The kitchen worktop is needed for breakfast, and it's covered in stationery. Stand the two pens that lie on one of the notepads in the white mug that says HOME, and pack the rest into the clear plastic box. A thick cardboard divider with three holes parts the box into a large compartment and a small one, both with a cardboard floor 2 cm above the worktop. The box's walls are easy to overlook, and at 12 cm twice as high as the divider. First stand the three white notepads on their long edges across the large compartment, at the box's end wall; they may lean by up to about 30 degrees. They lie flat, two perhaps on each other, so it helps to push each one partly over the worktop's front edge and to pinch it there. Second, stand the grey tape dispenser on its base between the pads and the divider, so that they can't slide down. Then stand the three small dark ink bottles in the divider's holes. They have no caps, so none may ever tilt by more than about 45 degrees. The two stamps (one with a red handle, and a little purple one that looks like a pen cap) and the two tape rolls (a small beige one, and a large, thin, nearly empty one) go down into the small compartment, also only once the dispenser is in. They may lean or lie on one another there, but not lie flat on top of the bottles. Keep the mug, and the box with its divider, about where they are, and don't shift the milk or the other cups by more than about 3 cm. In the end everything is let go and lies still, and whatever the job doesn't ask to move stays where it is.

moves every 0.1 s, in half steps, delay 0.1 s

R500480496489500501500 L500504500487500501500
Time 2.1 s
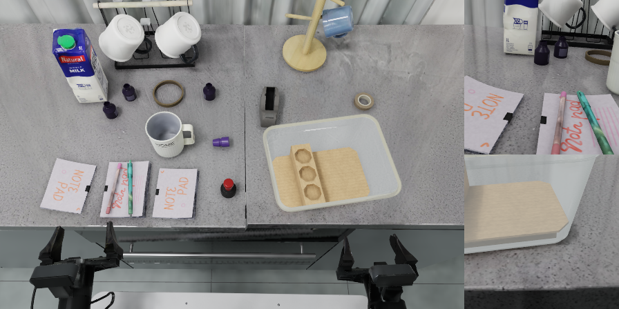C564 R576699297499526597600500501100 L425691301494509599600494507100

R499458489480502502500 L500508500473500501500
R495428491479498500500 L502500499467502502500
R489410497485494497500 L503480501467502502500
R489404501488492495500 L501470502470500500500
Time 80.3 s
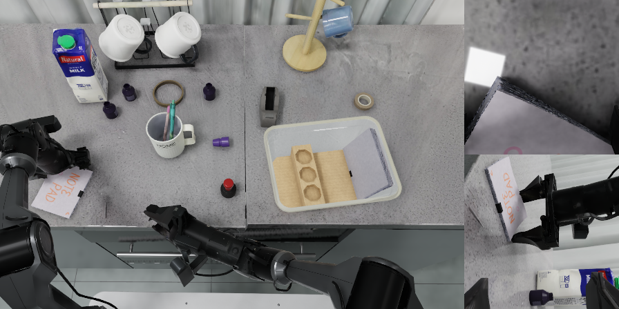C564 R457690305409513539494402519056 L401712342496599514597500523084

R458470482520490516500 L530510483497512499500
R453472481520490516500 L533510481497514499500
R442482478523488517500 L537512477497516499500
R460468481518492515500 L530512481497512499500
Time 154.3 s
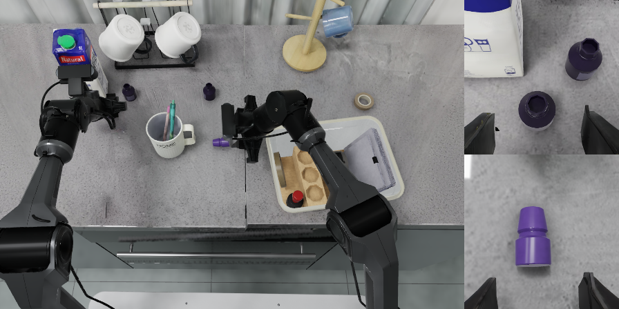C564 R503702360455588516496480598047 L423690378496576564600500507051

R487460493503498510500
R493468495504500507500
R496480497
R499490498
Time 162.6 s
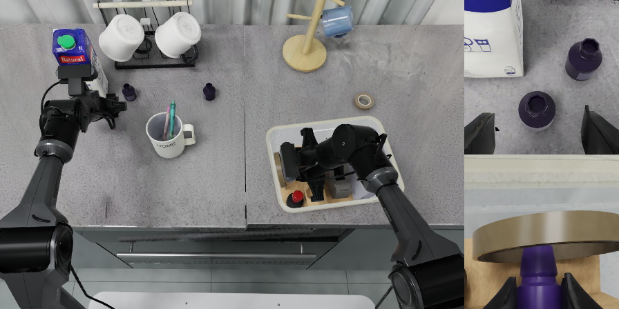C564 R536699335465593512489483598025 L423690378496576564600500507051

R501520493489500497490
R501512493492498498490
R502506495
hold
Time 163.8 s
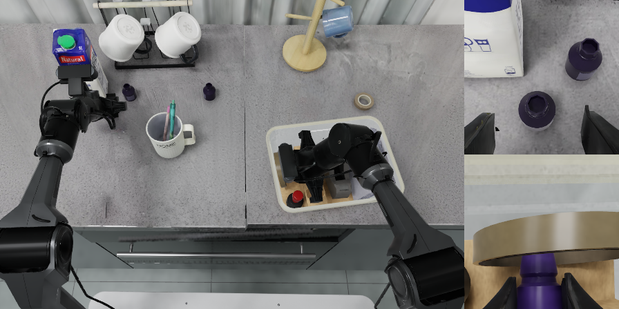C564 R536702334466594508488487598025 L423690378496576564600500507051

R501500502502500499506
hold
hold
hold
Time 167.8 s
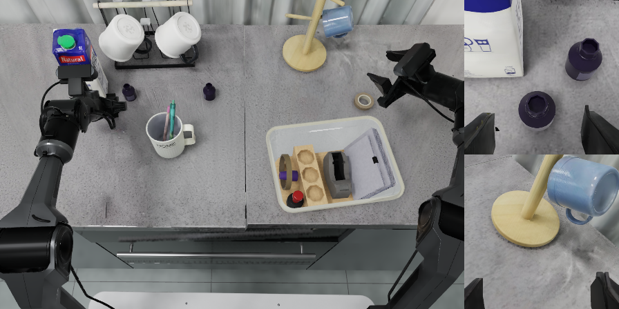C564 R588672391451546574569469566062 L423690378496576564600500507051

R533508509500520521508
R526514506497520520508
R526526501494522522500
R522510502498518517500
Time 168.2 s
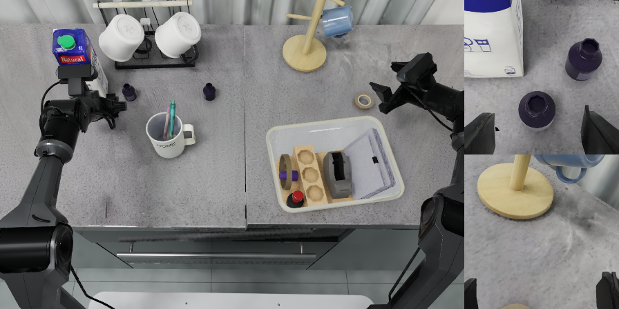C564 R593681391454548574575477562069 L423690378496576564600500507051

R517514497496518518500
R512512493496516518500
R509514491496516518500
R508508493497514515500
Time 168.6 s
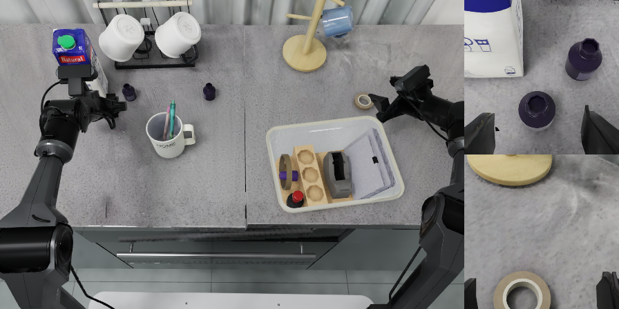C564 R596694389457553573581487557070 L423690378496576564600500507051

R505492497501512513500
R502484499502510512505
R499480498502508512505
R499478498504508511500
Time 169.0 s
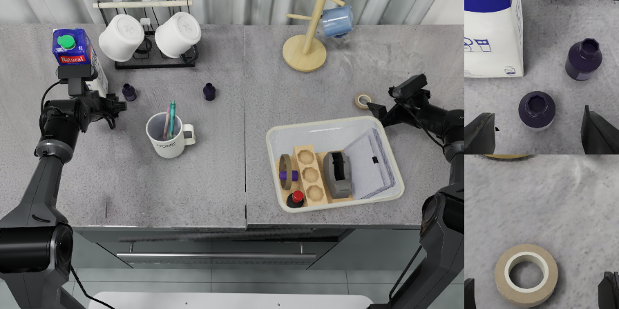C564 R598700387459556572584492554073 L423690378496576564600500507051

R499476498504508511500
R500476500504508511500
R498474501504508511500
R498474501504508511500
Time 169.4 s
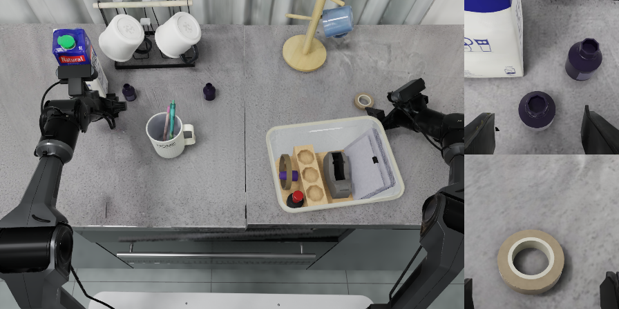C564 R598704386459558570584495553074 L423690378496576564600500507051

R498472501504508511500
R497468504506508510500
R498462505508506509500
R498460505508506509500
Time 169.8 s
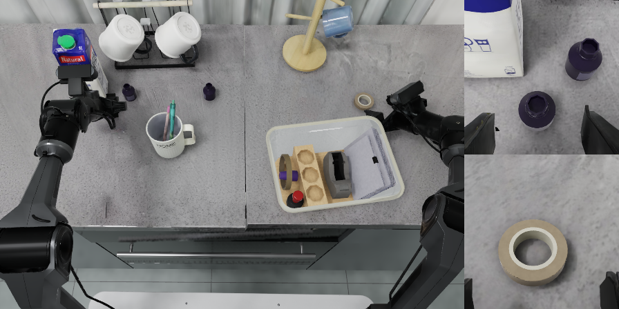C564 R598706385459559570585496553074 L423690378496576564600500507051

R497458506509506511500
R497458506509506511500
R497458506508506509500
R496462505507504508500
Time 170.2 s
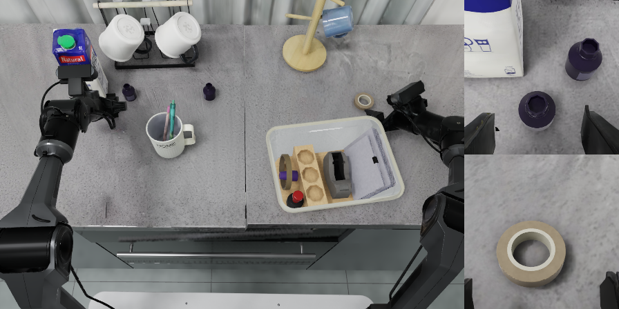C564 R598705386459558570586497552074 L423690378496576564600500507051

R497468502506502503500
R497476502
R497486499
R497496499
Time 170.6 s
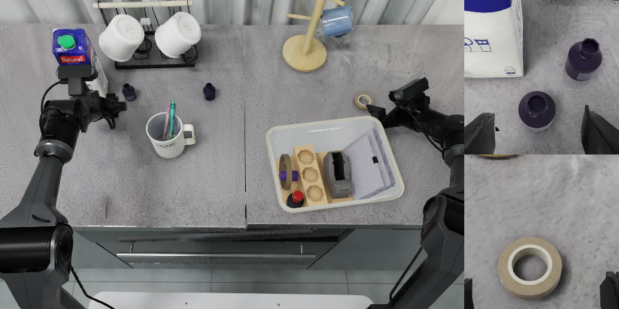C564 R598701386459555573587498550074 L423690378496576564600500507051

hold
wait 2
R489516513501496502500
R480528525503492501500
R472540536503492501500
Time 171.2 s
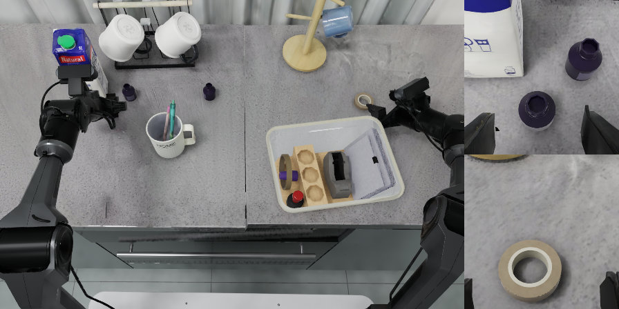C564 R598701387459555573587498550074 L423690378496576564600500507051

R467548539501492502500
R466546537
R471540534
R481526524
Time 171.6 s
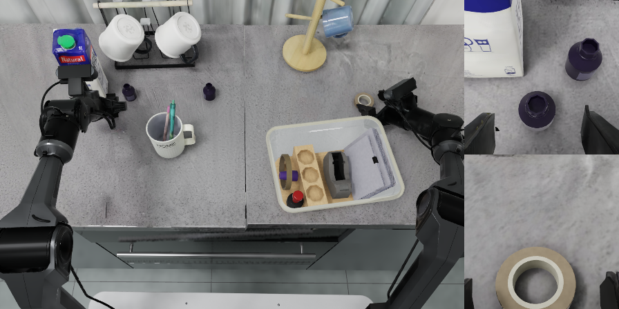C564 R593708391456554572585500553074 L423690378496576564600500507051

R491512517
R497502511
R496500509501498497495
R495500507501498497495
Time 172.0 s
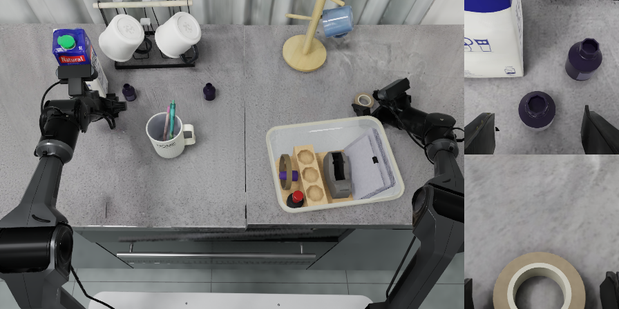C564 R592710393456554572585499553073 L423690378496576564600500507051

R494502506501498497492
R495504503499498498492
R497504502499500498492
R498502501499500498492
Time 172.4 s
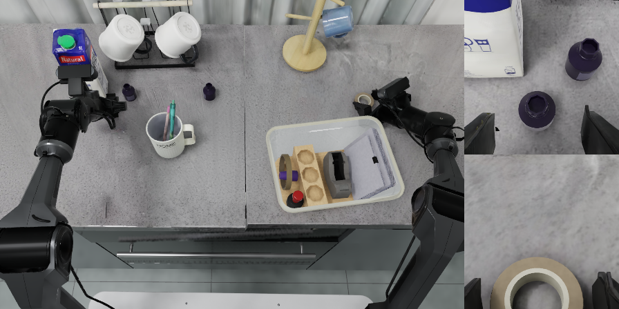C564 R592710394456554572585499553063 L423690378496576564600500507051

R500500500500500500492
R500500500500500500492
R502500499500500500492
R502500499500500500493
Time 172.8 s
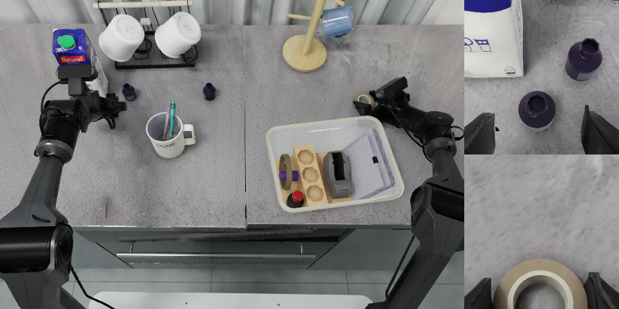C564 R591711394456554572584498554052 L423690378496576564600500507051

R502500499500500500495
R502500499500500500495
R502500499500500500495
R502500499500500500506
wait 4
R499486498499500503500
R498470497497500504500
R498456497498500501500
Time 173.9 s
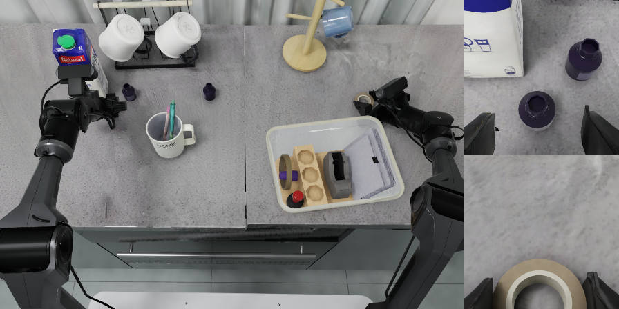C564 R591711394456554571585499553051 L423690378496576564600500507051

R499444498502498499500
R499452498
R499464498
R499478498
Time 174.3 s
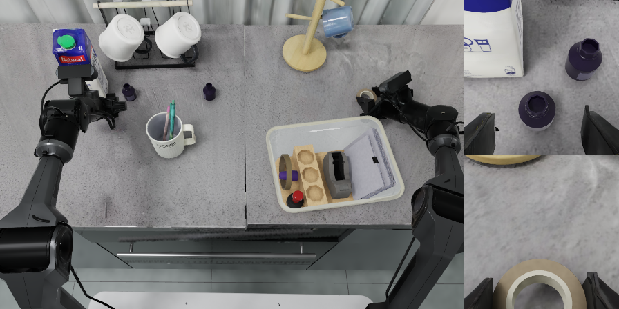C564 R591706394456555571585499553051 L423690378496576564600500507051

R500484500
R500484500
R500484500
R500486500
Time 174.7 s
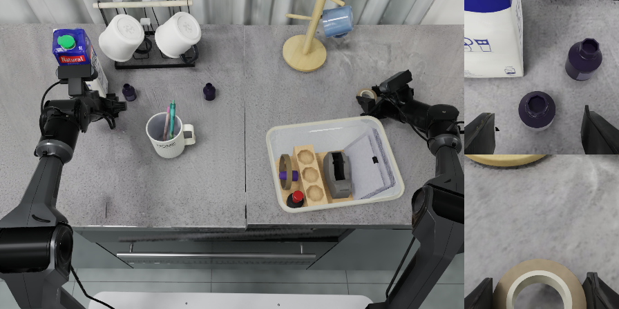C564 R591705394455555571584499554051 L423690378496576564600500507051

R500488500
R500494500
hold
hold
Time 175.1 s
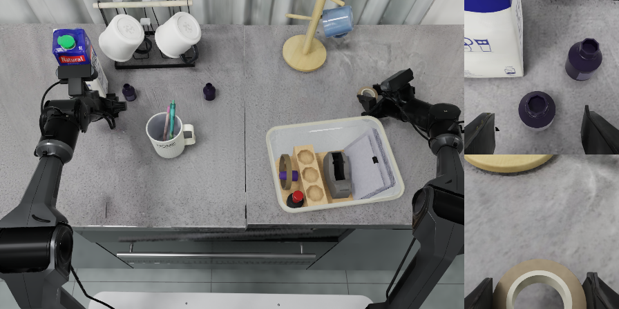C564 R591703394455554571584498554051 L423690378496576564600500507051

hold
R494470506504502503500
R489440509508502507500
R470402508505504518500
R451380502501506527500
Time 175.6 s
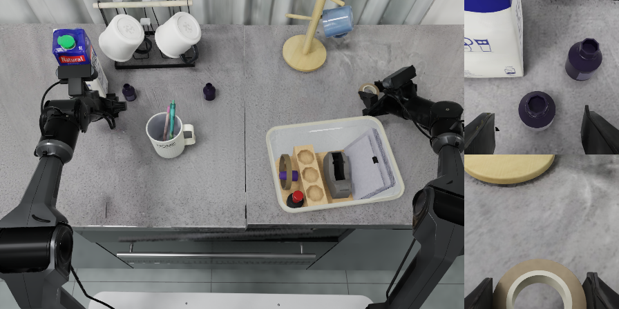C564 R591698395455552573585499553051 L423690378496576564600500507051

R434390489488508536500
R424408478479510540500
R423434472472510541500
R426452470470512540500
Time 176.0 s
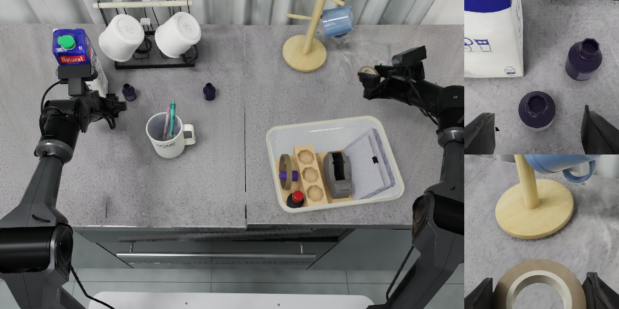C564 R585682394451547573586515548051 L423690378496576564600500507051

R435466470468514536500
R439476470467514535500
R446488469466516533500
R448496469466516533500
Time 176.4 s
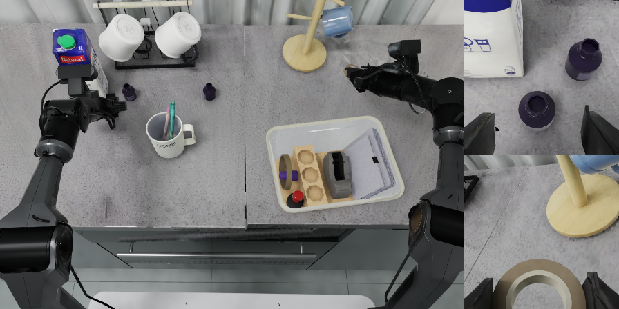C564 R572672387444549567582543537051 L423690378496576564600500507051

R451500470463518532500
R452504472462518530500
R454506471462520530500
R456508470461520529500
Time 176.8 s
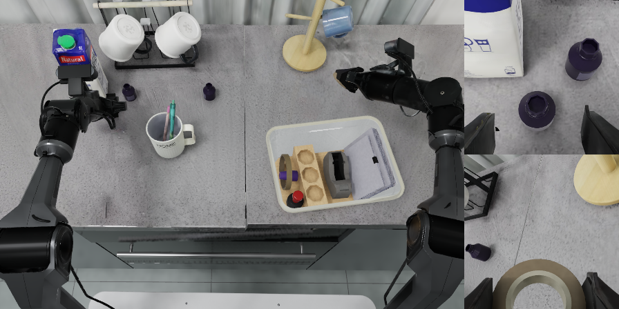C564 R564669380441552562576562520051 L423690378496576564600500507051

R458510471461522529500
R461512471462522526500
R464514472462524526500
R466514471462524526500
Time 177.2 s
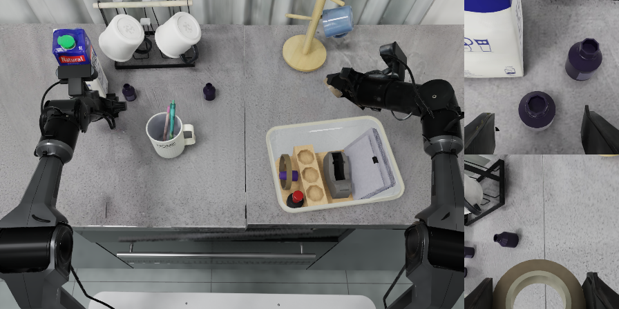C564 R557667373439555557566575498051 L423690378496576564600500507051

R467516470461524524500
R468518472461524524500
R468520472462526521500
R471522473461528520500
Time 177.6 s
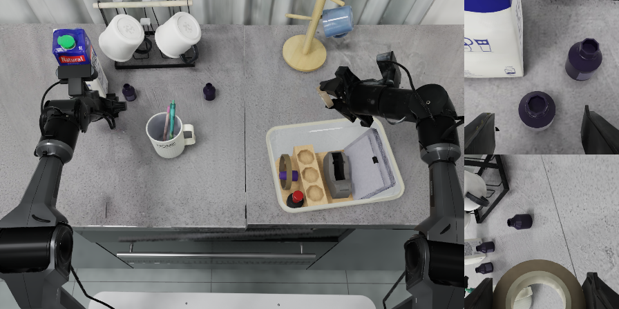C564 R552666366438558553555580477051 L423690378496576564600500507051

R474522473461528520500
R474522473461528520500
R476526474462530519500
R479528475461530517500
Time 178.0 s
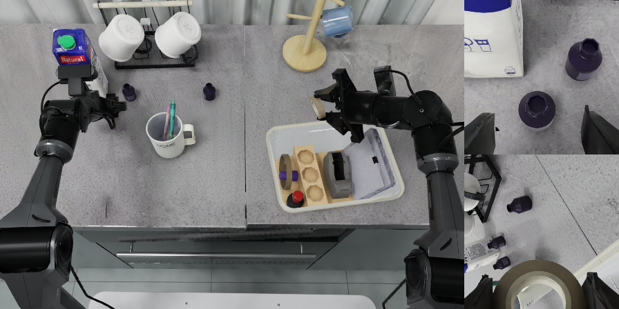C564 R546665358438562549539578450051 L423690378496576564600500507051

R482528476462532514500
R482530476462532514500
R484532475462532514500
R486534476462532514500
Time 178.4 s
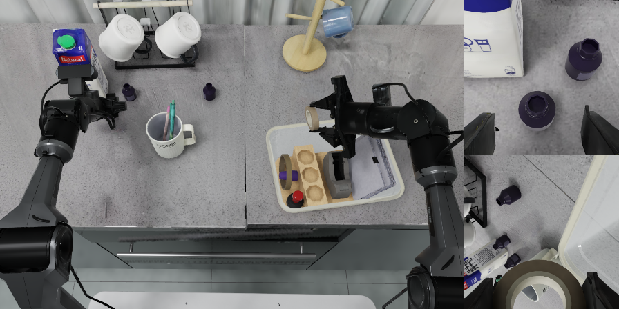C564 R543665351440565546524570432051 L423690378496576564600500507051

R489536476461534513500
R490540478462534510500
R493546479464532506500
R493552479467528502500
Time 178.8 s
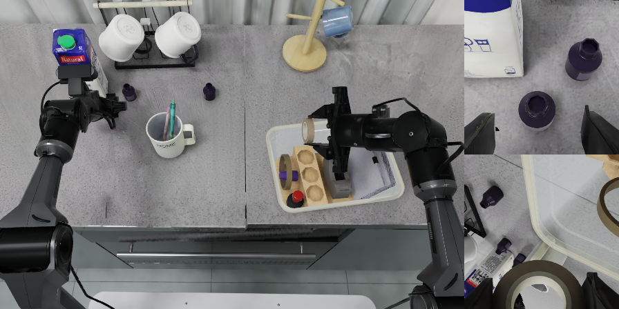C564 R540665342442570542503554416051 L423690378496576564600500507051

R496578493468518495500
R499602507466512489500
R503598517472506486500
R502610524472504486500
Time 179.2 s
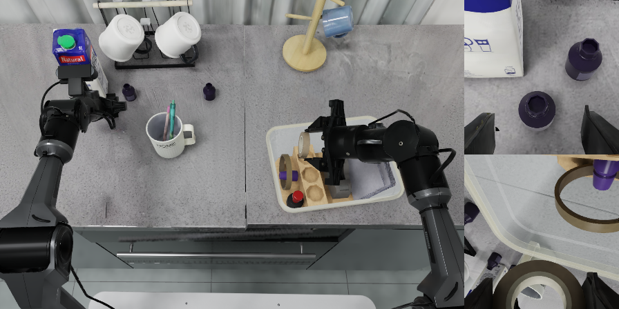C564 R539671337445576535495540408051 L423690378496576564600500507051

R498612524473502485500
R495608524476500486500
R496600525479500487500
R496590525484500488500
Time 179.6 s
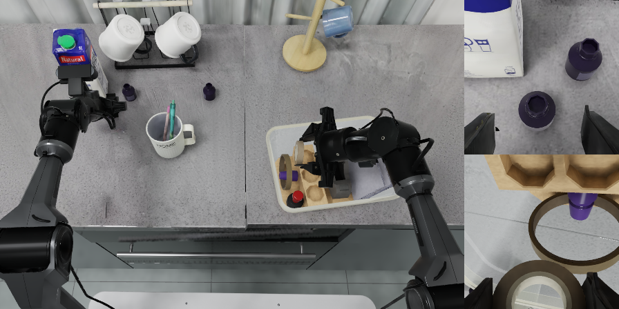C564 R538681337449582526496528404051 L423690378496576564600500507051

R496582525487500489500
R498574524491500489500
R499564523494500490500
R503560521495500491500
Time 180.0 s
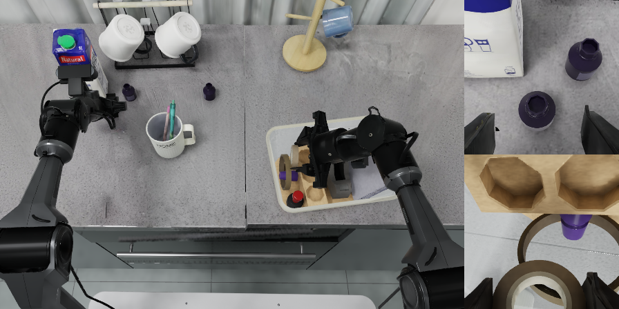C564 R537687338450584521497522403051 L423690378496576564600500507051

R505560520495500491500
R505564520493500492500
R502564520492498491500
R502564520494498490500
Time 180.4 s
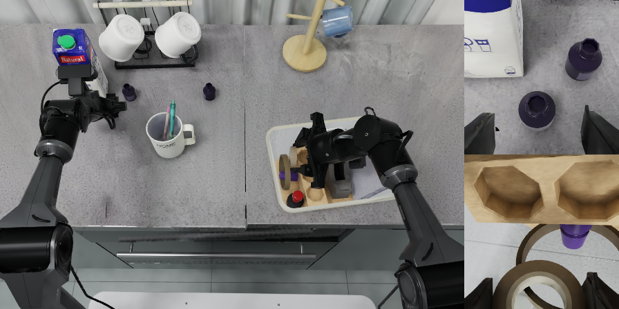C564 R537690338451585519497520402051 L423690378496576564600500507051

R503556517497498490500
R505548518498498492500
R504546516498498492500
R504546516498498492500
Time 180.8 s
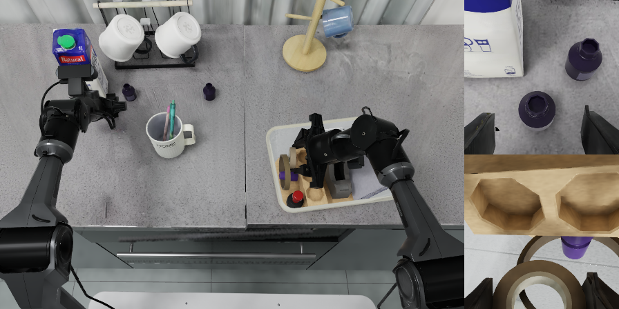C564 R537692339451585518497519402051 L423690378496576564600500507051

R503544514498498492500
R503544514498498492500
R504536511499498494500
R504522507
R502510503
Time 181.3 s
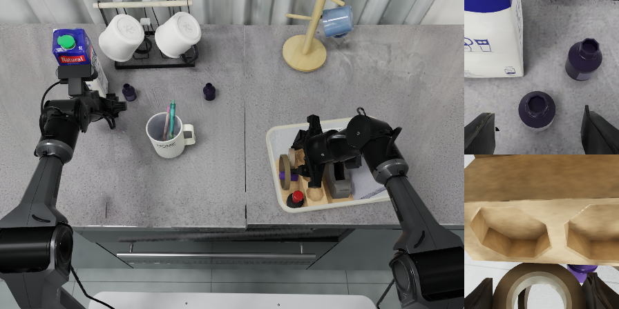C564 R537697340453587517498518402051 L423690378496576564600500507051

hold
hold
hold
hold
R499500498500500500514 L499516514
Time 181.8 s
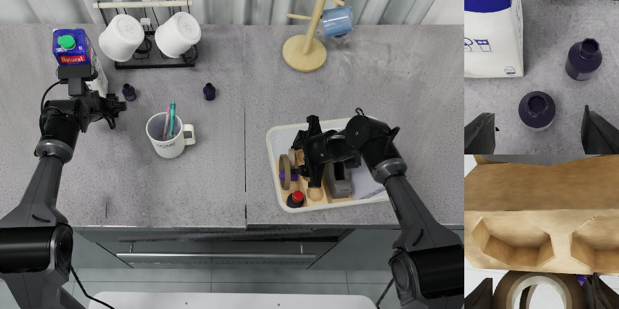C564 R537697341454587517498518402051 L423690378496576564600500507051

R499500498500500500508 L498530529504500500500
R500498500 L498544538
R500498500 L497552540
R502468495506500503500 L498552533498500501500
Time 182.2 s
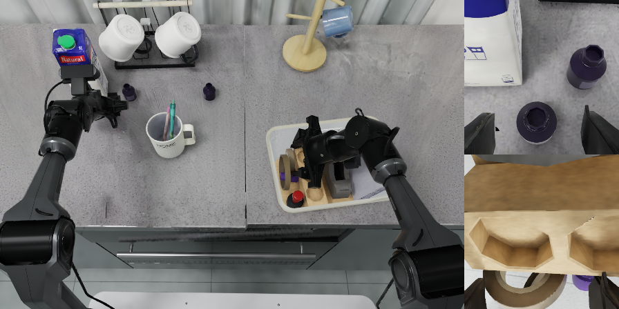C564 R537698341454587517498518402060 L423694381496575566600500507051

R504438491512500505500 L498548529
R503440489512500505500 L498530522
R506426490518498508500 L499512514
R512416493524498510500 L500500509
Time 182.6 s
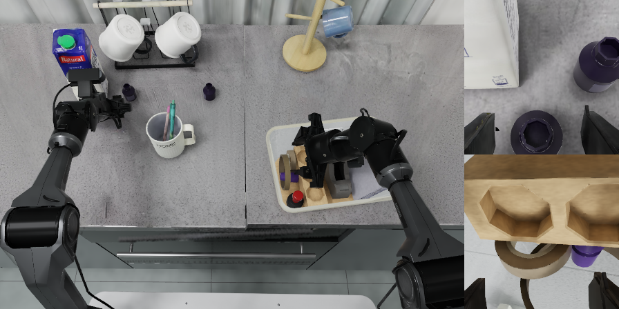C564 R537692340453586521499523403060 L422702384496577564600500507051

R513414495526498510500 L501496506
R518418492531488503500 L500496504502500499460
R523426492536482494500 L500496504500500500460
R534442490537476484500 L500498504500500500463
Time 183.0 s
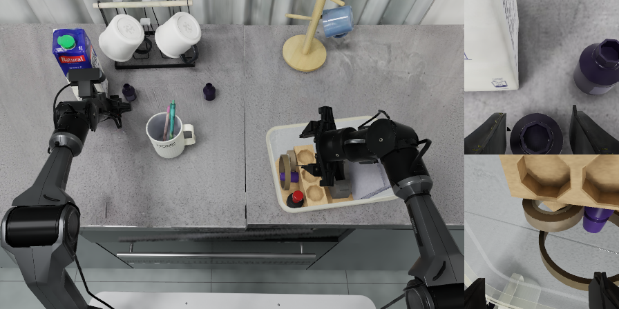C564 R540680339450581531502537407060 L422702385496576564600500507028

R540458489535474476500 L501500502500500500482
R547470490534472470500 L501506497497500499483
R550476491530474467500 L501502497497500499483
R551478490529474466500 L501502497498500501483
